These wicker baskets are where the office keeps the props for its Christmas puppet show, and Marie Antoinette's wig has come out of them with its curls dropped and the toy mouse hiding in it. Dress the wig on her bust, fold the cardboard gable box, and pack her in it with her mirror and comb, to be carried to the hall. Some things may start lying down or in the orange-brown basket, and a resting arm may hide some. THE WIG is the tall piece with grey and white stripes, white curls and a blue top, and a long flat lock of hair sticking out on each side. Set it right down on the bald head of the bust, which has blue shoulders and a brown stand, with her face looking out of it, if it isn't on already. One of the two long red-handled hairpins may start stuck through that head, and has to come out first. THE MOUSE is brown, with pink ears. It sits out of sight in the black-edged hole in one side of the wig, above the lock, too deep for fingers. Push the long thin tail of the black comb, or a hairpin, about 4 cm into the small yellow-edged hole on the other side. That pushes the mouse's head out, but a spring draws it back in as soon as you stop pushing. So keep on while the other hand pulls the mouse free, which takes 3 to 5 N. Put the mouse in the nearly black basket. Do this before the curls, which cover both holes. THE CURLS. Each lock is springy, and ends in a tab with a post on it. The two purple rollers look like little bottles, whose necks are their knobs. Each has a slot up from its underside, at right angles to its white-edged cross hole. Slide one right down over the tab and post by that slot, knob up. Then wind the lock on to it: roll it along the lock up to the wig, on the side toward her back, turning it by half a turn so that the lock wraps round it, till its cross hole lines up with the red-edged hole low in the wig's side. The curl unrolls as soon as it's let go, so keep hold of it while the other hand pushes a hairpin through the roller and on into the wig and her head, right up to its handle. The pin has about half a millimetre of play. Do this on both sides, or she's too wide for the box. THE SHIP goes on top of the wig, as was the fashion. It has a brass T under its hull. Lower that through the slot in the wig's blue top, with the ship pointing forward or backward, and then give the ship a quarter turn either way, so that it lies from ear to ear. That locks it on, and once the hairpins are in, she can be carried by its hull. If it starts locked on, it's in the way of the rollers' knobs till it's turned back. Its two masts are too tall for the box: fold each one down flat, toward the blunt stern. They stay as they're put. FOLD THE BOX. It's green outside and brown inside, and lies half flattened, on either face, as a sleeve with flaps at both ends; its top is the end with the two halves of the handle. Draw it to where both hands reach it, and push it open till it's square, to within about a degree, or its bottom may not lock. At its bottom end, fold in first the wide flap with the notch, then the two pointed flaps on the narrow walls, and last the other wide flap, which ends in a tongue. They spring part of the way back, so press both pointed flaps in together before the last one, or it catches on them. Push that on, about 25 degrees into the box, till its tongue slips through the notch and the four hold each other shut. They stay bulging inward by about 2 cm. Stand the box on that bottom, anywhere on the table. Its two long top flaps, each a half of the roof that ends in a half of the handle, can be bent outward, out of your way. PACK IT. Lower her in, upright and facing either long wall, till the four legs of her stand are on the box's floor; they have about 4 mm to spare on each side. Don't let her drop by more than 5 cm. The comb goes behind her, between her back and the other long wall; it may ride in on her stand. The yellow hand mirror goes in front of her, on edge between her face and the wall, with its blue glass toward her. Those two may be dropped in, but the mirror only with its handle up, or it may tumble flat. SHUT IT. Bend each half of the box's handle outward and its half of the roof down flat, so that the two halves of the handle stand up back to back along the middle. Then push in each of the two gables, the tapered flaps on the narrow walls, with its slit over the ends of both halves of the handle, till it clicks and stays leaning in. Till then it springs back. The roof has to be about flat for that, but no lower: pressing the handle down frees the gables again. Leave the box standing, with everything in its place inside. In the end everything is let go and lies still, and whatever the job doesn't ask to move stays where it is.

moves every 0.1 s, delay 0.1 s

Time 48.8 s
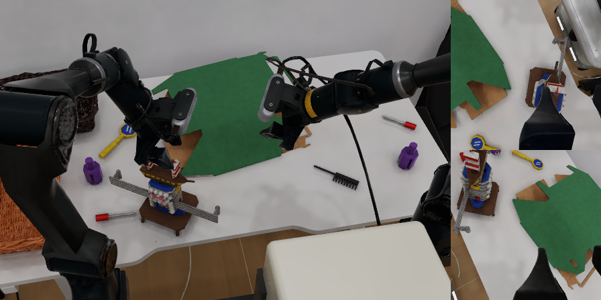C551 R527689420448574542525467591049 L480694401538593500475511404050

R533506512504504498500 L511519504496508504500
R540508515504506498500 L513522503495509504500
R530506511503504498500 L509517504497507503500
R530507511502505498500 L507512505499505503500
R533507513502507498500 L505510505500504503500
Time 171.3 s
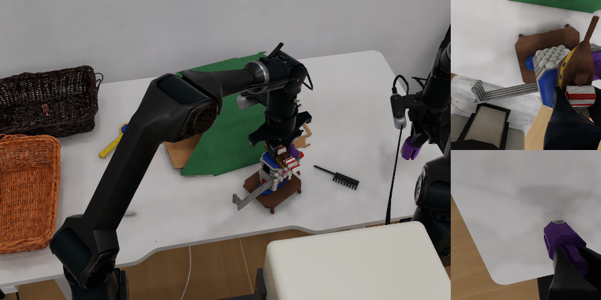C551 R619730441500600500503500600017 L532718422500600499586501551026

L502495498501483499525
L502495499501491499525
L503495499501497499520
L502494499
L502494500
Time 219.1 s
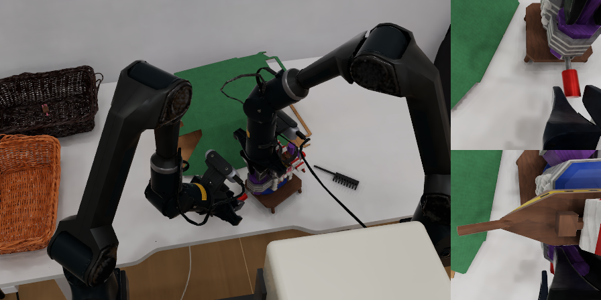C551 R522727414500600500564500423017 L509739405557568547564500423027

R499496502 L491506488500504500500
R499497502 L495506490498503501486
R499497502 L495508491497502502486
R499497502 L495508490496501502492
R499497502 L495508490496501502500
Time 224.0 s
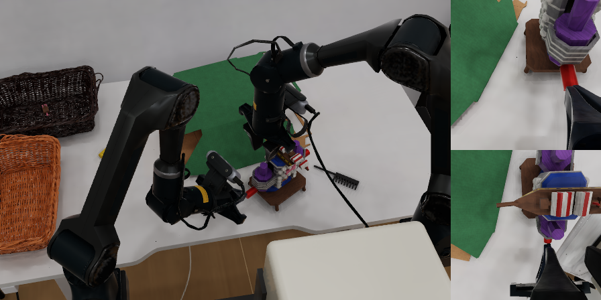C551 R525709417500600500565501424033 L514738409563559551563499422000

R530491522499500499486 L499504498
R536496527499500498492 L499504498
R531499519 L499504498
R532501518499500498490 L499504498
R534501519498500498490 L499504498
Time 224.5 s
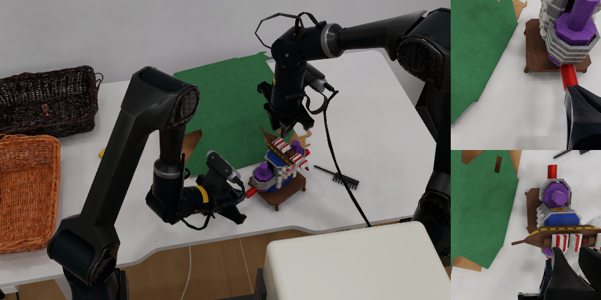C551 R535704427499600501564502423018 L514738409563559551563499423000

R538500523498499498494 L499503498
R530500518 L499503498
R531503517499499498490 L499503499
R533505519499500498490 L499503499
R534506520 L499502499
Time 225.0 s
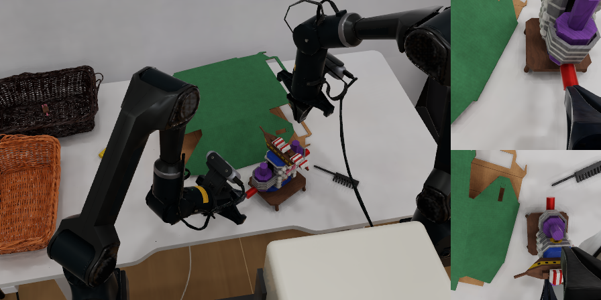C551 R546704436500600501564501424001 L514739409563559551563499423000

R527520516 L499502499
R518534510 L499502499
R512546506 L499503499
R509550504 L499503499
R508550504 L499502499
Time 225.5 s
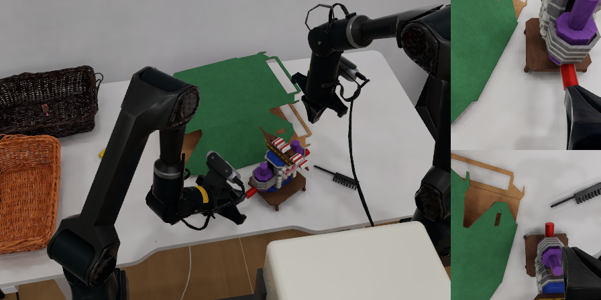C551 R555713441501600500564500424000 L514739409563559551563499423000

R507550503 L499502499
R506538502 L499502499
R506538501 L499502499
R506538501 L499502499
R506537500 L499502499
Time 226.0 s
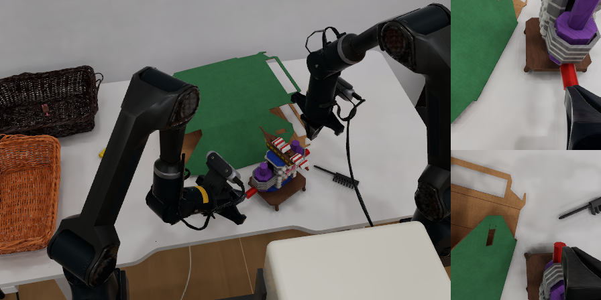C551 R556728443500600500564500423000 L514739408563559551563499423000

R504534497 L499502499
R502529495
R501522494
R498515492 L500500500
R496509490 L501500500
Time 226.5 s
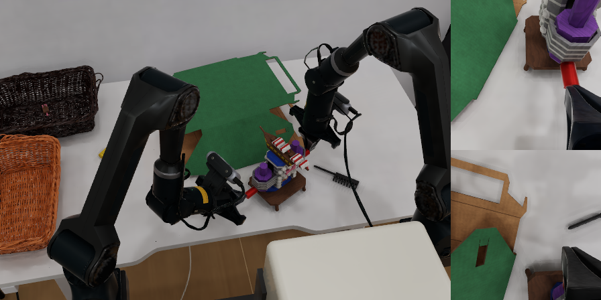C551 R556739443500600501564501423000 L514739408562560550563499423000

R495507489
R498507490 L501500501
R496507487
R495507485497499499500
R493507483497499499500 L502500501
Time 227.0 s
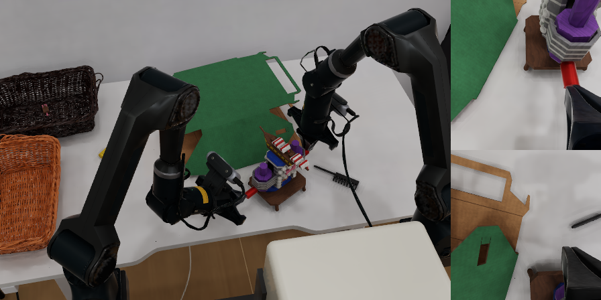C551 R555739443500600502564502423000 L514739408562560550563499423000

R491508481497499499500 L502500501
R491508481497499499500 L502500501
R492508482496499499500 L502500501
R492507482496499499500 L502500501
R492507482496499500500 L502500501
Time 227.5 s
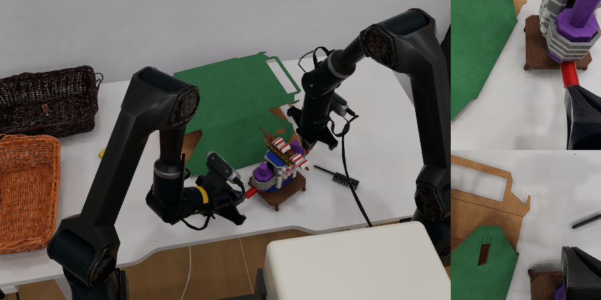C551 R555739443501600503564502423000 L514739408562560550563499423000

R492508482496499500500 L502500501
R491508482496499500500 L502500501
R492507482496499499500 L502500501
R492507482496499499500 L502500501
R492508482496499500500 L502500501
R491508482497499500500 L502500501
R491507482497499500500 L502500501
R492507482496499500500 L502500501
R492507482496499500500 L502500501
R502505488496499499500 L502500501
R511502494496499499500 L502500501
R519500500496499499500 L502500501
R527498506497500499500 L502500501
R527485506 L489496495500500502514
R522473505 L476492487499499504505
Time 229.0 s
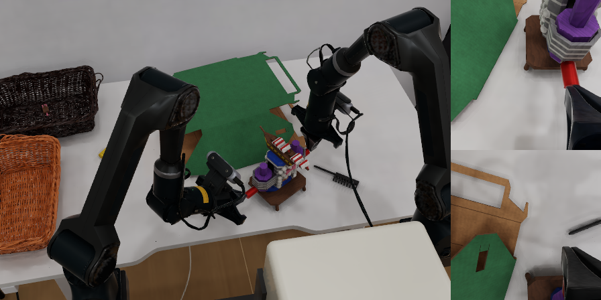C551 R559738444500600502565501424000 L514739409562560550563499423001

R515469502 L469490484498499505500
R510467499498499499514 L463492494499497509500
R506464498498497500505 L461495508500496511507
R504463499499496500500 L461497516500495513507
R500470496500492500500 L459499518499494514507
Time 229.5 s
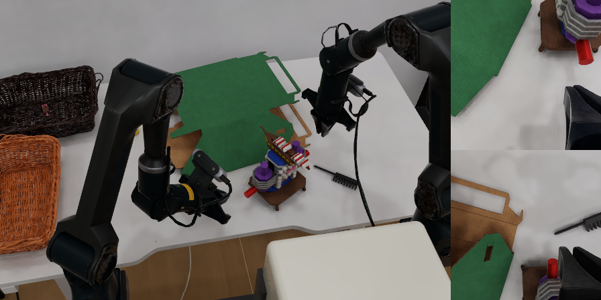C551 R563725446500600501566501425004 L502738408554567551567503426003

R496477493500489500507 L458499519499493514505
R494482491500486500507 L458499521499493514500
R496489492500490499505 L470498516500495510500
R495492491500489499505 L470497518499495509505
R494493490499488499505 L467497520498494510505
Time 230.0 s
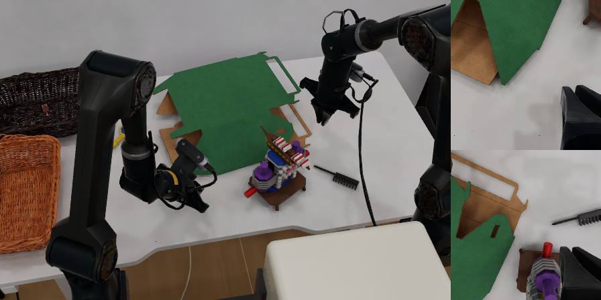C551 R561716445498600503575503434005 L487739414537577551571512430009

R494491488499485499500 L461497524497493512500
R497494489499488499500 L470497517498495509500
R496494489499488499505 L469497517498495508505
R495495487499487498505 L466498519497494509505
R494494486499485498500 L460498523496493510500
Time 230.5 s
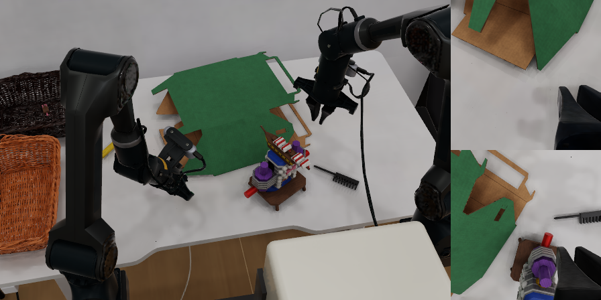C551 R558713443497600505585505447012 L476739421523584549574518435016

R496496488499488498500 L469497517497495508500
R497496489499487498505 L468497516496495507505
R497496489499486498505 L466497518495494507505
R496496488499484498500 L460497522494493508500
R498497489499488498500 L470496517496495506500
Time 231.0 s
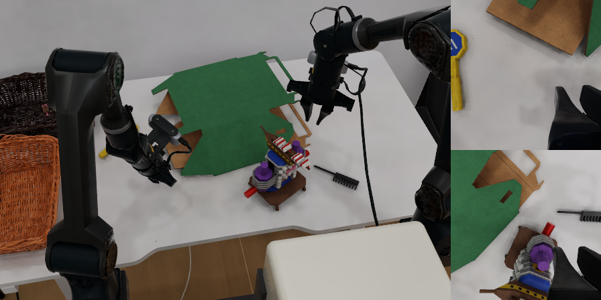C551 R554710440496600505593505463017 L462740429510590543576521439022

R497498489499488498505 L469497515494495505505
R496498488499487498505 L467499515493495505505
R495497488499484497500 L461500519491494505500
R498498490499488497500 L469502513493495504500
R498498490499488497506 L470502511493496503505
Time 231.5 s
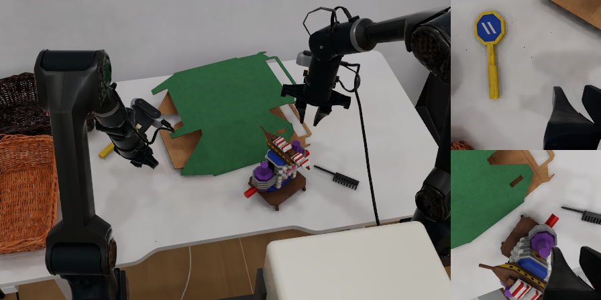C551 R551708437496600505598505480022 L449739438499593536579522443026

R496497490499487498506 L468503513492496502505
R495496490500484498500 L462502517491495502500
R497497492500487498500 L470501512493496502500
R496497492500487498505 L470501511493496501505
R495497491500486498505 L468502513492496500505
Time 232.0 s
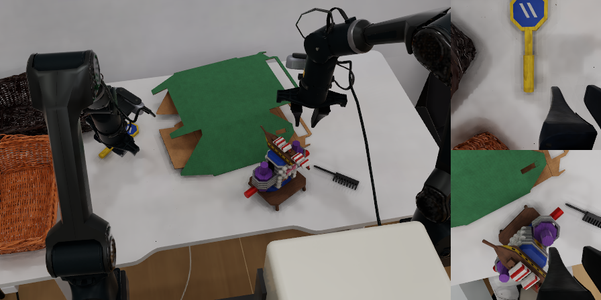C551 R548707434496600505600504497028 L436740444494596526582519446032

R494497490500484498500 L464502516491496501500
R496498493500488498500 L471501511494497500500
R495497492500485497505 L485501503496498500500
R492497490500481497505 L494501498
R488497488499476497507 L499501498
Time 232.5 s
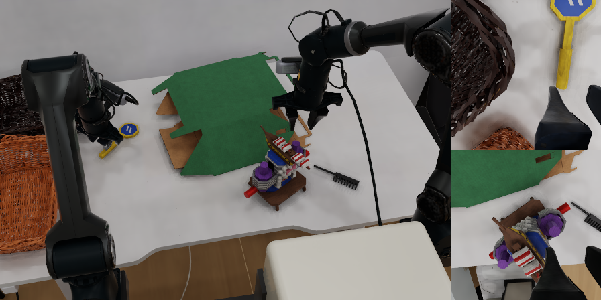C551 R545706431496600504599503515034 L426740449492598517585516449035

R487497488499475497505
R487499489499476497507
R489502489499479497505
R492504491499482497500
R496504494499489497500
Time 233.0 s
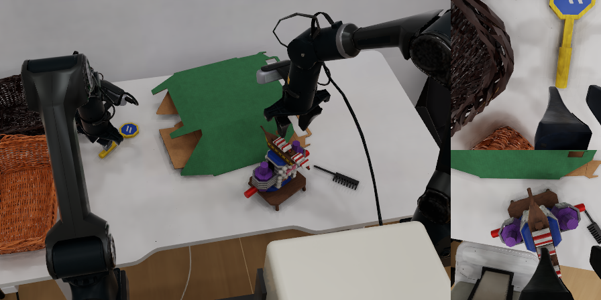C551 R540705427497600502589502545044 L426741449492598517585515449035

R497504496499490497506
R496505496499490497506
R495505495498489496500
R497505496498491497500
R498505496499492497500
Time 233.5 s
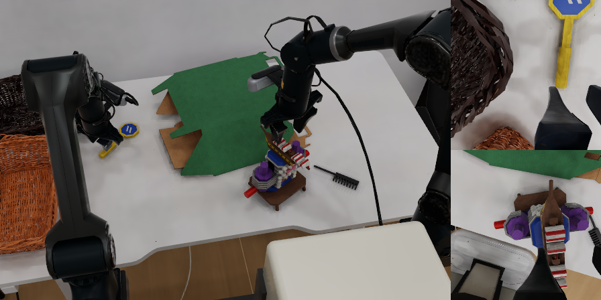C551 R537705425498600501583501556049 L426741449493598517584515448035

R498505497499492497500
R499504497499494497500
R500503499499496498500
R502503500
R502503500
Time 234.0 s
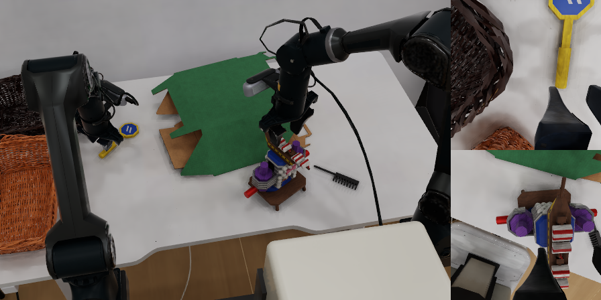C551 R536706424499600500578501562049 L426741449493598517584515448035

R502503500
R502503500
R502503500
R502503500
R502502500
R501501500
R501501501
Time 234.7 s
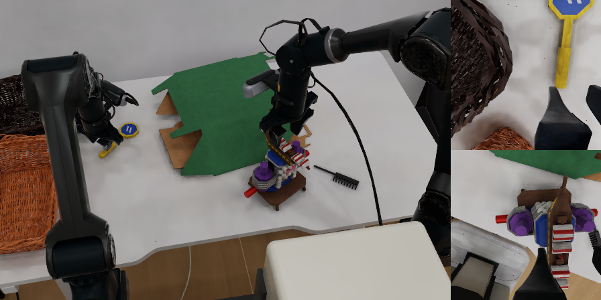C551 R536706423500600500578501563049 L426741449493598517584515448035

hold
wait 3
R499509502 L500509502
R498516502500498499500 L499516503500501500500
R498519502 L499520504
R498518502 L498519505
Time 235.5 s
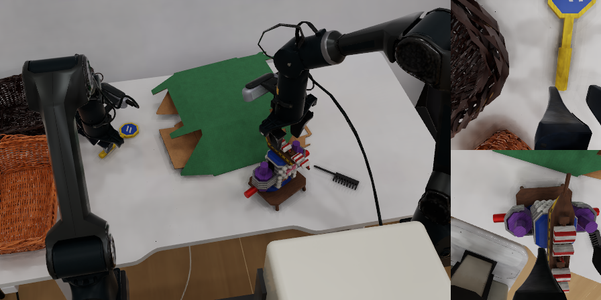C551 R537709423502600498577500564049 L426744449493598516584515448035

R498515502 L498514507
R499514500 L498510508
R500510499 L498506507
R501510499 L498505507
R501510499 L498506507
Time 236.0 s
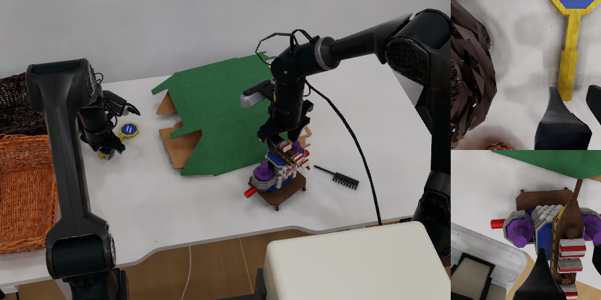C551 R536714424502600499576499564049 L426749449493599516584514447035

R501512499 L498508507
R501511499 L498508506
R501508499 L498505505
R501505499 L498502505
R502504499 L498500505
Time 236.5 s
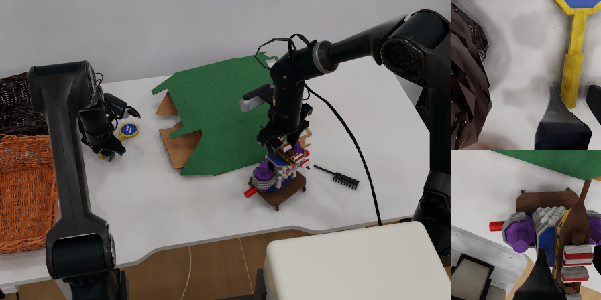C551 R536717424502600499576499565049 L426752450493599516584514448035

R502503499 L498499505
R501502499500500501460 L498499505502500501464
R500502499500500501460 L499499505502500501464
R500502499500500500464 L499500504501500500479
R500501499500500500475 L499500503500500500486
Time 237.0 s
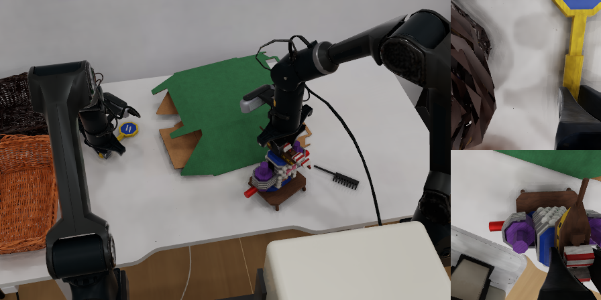C551 R536717424501600499576499565026 L426752450493598517584515448015

R501501499500500500475 L498500502500501500486
R501501499500500500475 L499500502500500500486
R501501499500508501490 L499500502
R501501499500517501490 L499500502
R501501499500524501490 L499500502
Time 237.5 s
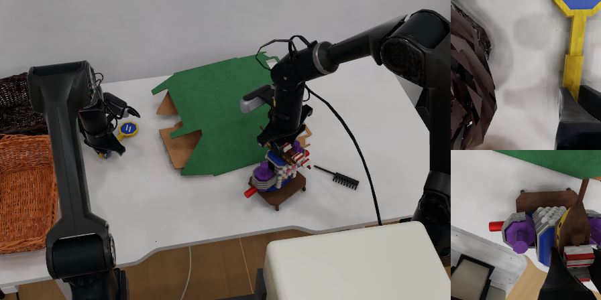C551 R536717424501600499578499563026 L426752450493598517584515447015

R500501499500527501490 L499500502
R500501499500527501490 L499500502
R500501499500527501490
R500501499500527501490
R500501499500527501490
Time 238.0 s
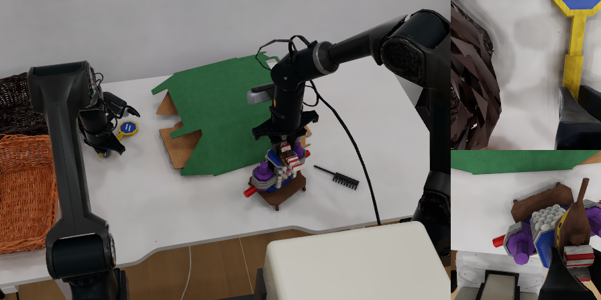C551 R536717424501600499594499533026 L425752451493598517584515448015

R500501499499527501490
R500501499499527501490
R500501499499527501490
R500501498499528501490
R500501498499528501490
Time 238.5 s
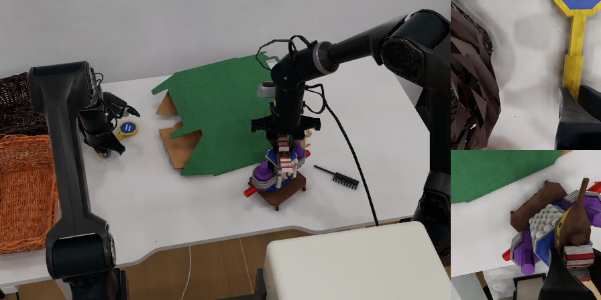C551 R536717424501600499600499499026 L425752451493598517584515448015

R500501498499528500490
R500501498499528500490
R500501499499528501490
R499501499500528501490
R499501499500528501490
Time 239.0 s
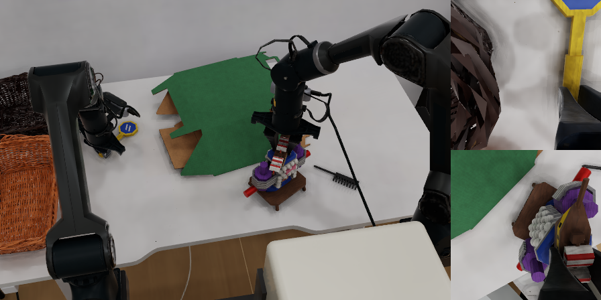C551 R536717424501600499593499464026 L425752451493598517584515448015

R500501499499528501490
R500501499499527500490
R500501499499524500490
R499501499499523501490
R499501500500518501490
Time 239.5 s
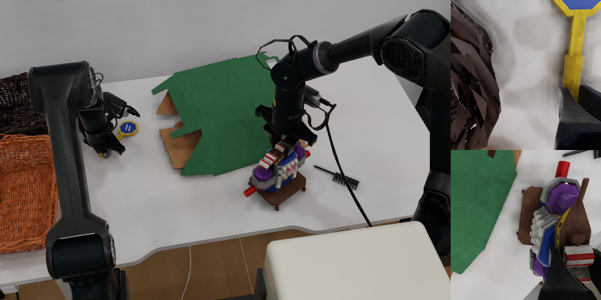C551 R536717424501600499575499434026 L425752451493598517584515448015

R499501500500513501490
R499501499500508500490
R500501499499505500490
R500501499499503500490
hold
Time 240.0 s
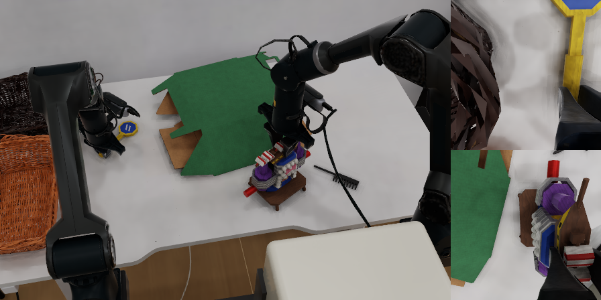C551 R536717424501600499566499425026 L425752451493598517584515448015

hold
R498494501500502501490 L501485497
R497488501 L502470495500498500490
R497482502501501502490 L502459492
R496477502 L505459482501492499490
R496473503502501503490 L508465471500488499490
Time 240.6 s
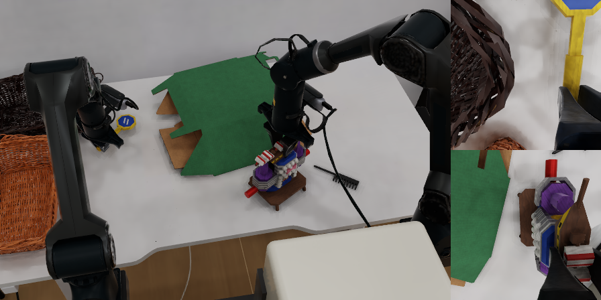C551 R536716424501600498566498425026 L425743450493598518585515449015

R494468504503501504490 L510471464500485498490
R497465506504500505490 L512474463500483498490
R499465508504500505490 L514474464502481498490
R500468507504499505490 L512478473502484499490
R514476507503496504490 L512481475503483499490
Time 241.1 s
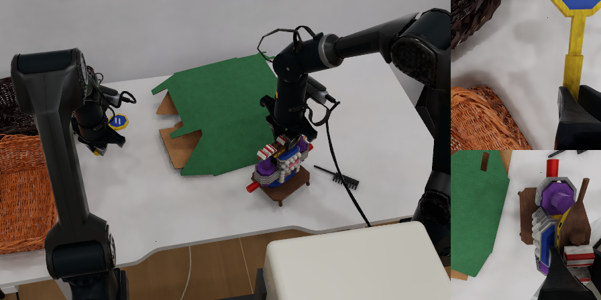C551 R537711424501600499566499425026 L429732436491599514594513470015

R527481508503494503490 L512482475503482498490
R527485506503494502490 L511486479502485498490
R530489506503493502490 L511488482502484498490
R533490506503492502490 L512489482502483498490
R527489507504492503490 L511491484502485499490
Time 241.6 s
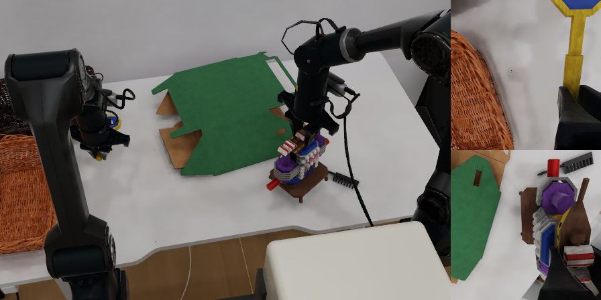C551 R548708424502600498571497430026 L432726427490599514599511493015

R529489509505492503490 L510493484501484499490
R532489509505492503490 L510494484501483498490
R527489509504493503490 L509495486501485498490
R530490508504492503490 L510497485501484498490
R533491508504491502490 L510498486501483498490
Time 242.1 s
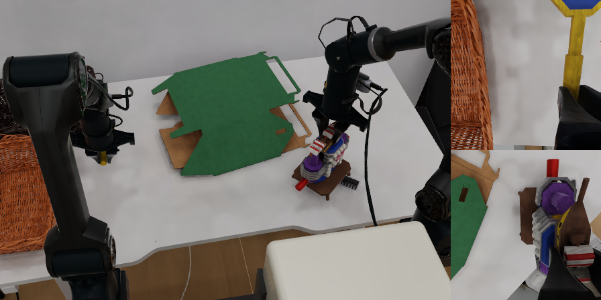C551 R562708426502600498578498438026 L435723422489599513598509516015

R529491507504492502490 L509499488500485499490
R531491507504492502490 L509500489501484499490
R534491508505492502490 L510500488501482498490
R529491509505493502490 L509500489501485498490
R531491509505492501490 L509501490501484498490
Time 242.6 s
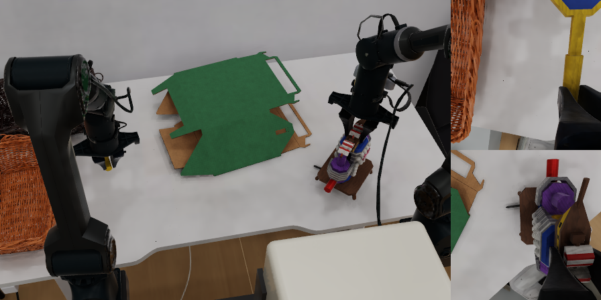C551 R577708426501600498584498446026 L438723417488599511592507539015

R534491509504491501490 L510503491501483498490
R529491509505492501490 L509503493501485499490
R532492508505492501490 L508505494501484499490
R535492508505492501490 L509508496501483498490
R531492508505493500490 L508508496500485498490
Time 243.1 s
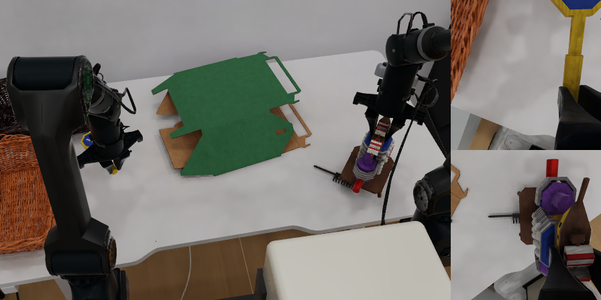C551 R590708427501600497589498455026 L440724416488599509580505559015

R533491509505492500490 L508513498500484498490
R536491509505491500490 L509516501500483498490
R532491509505492500490 L508515502501485498490
R533492509505492499490 L508518510502483498490
R536493510504491499490 L509523516503481498490
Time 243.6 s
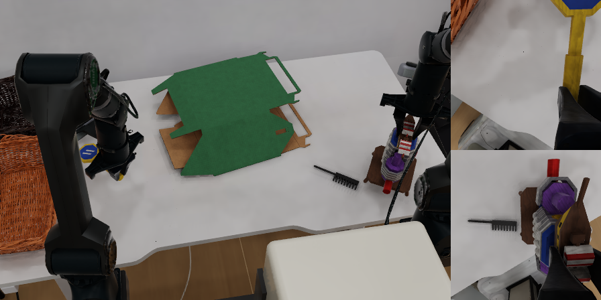C551 R604708427501600498594499465026 L443729415488599505564504577015

R530498511504493499490 L509530522503478498490
R520503512505495499490 L509534525503478497490
R511502512505497499490 L507526521502484498490
R505503511505499499490 L506525515502490498490
R502504509505499500490 L505525510502494499490
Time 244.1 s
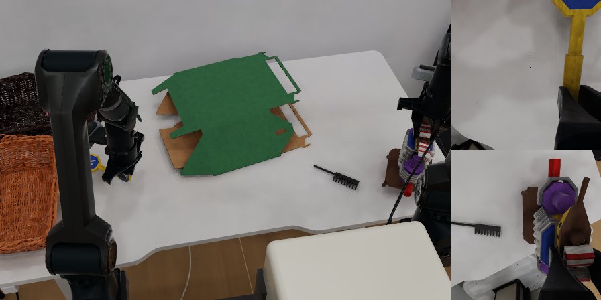C551 R613710428501600498596499472026 L444741422489599503540501591015

R501505508504500500490 L505525508501496499490
R501503507504500500490 L504520506
R502504506503501500490 L504516505
R501505506503501500490 L504513503
R501505506503501500490 L504512502
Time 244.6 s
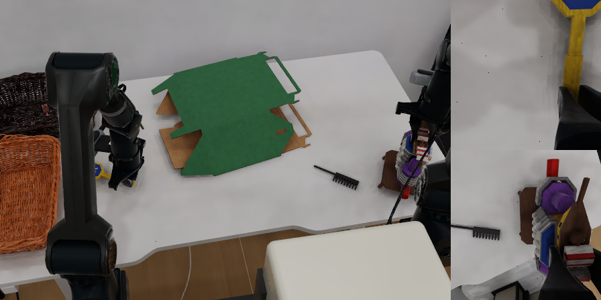C551 R613714428500600498596499473026 L445749424489599503535501594015

R501503506504501499490 L503509502
R501502504503501500490 L503505502
R500501502 L503502502
R499502500501500500490 L503501502
R499504498500500500490 L504501502
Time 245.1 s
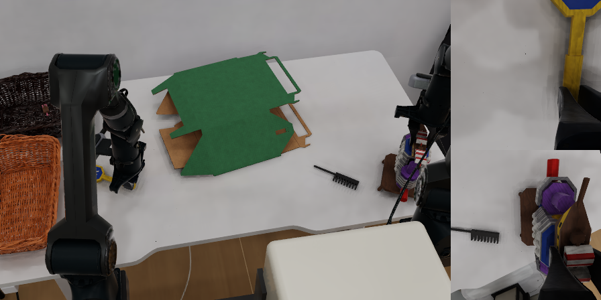C551 R613717428501600499596499472026 L445752424489599503535501594015

R499503499 L503501502501501500522
R499502499 L503501501501501500522
R499501499 L503501501501501500517
R499501499 L504501501
R499501499 L504501500
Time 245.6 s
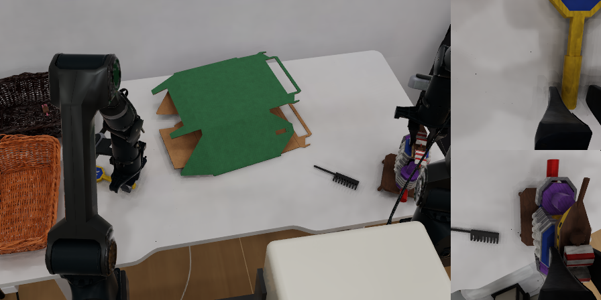C551 R613717428501600499596499472026 L445752424489599503535501594035

R499501499 L504501500
R499501499 L504501500
R499501499500501501525 L504501500
R499501499500501501525 L504501500
R499501499500500500520 L504501500
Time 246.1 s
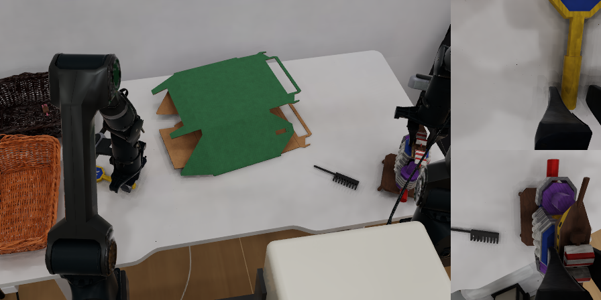C551 R613717428500600499596499472037 L445752424489599504535501594035

L503501500
L502501499
L501501498
L501501498
L501501498
L501501498
L500501498
L500501498
L500501498
L500501498
L500501498
L500501498
L500501498
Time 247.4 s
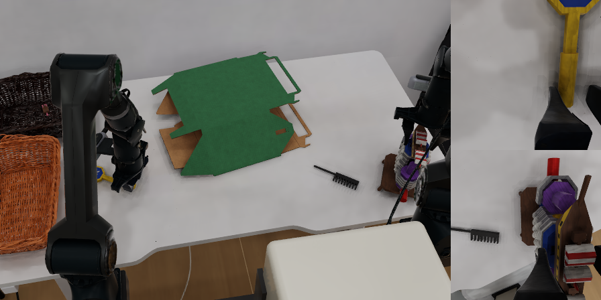C551 R613718428500600499596499472048 L446752425489599505536500593035

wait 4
R496480503502499502500 L503479497
R492460507504498504500 L505457496500501500500
R483455515507495507500 L506455495502507500500
R475459521510494510500 L506465494502511501500
R475469521510493510500 L505479493502513501500
R471475523509492513507 L504485492502515502500
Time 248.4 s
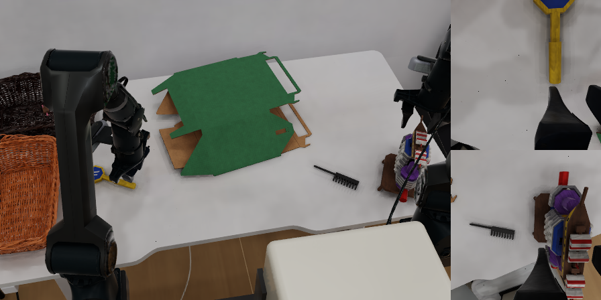C551 R608706432493600507597508476048 L448740424490599508542497591035

R467478526507490515507 L504486493504519502500
R471482524506491513500 L504488496504517501500
R469488525504491515500 L505487498505518501500
R467493525503490517500 L506486498506520501500
R472495521502491515500 L505488499506517501500
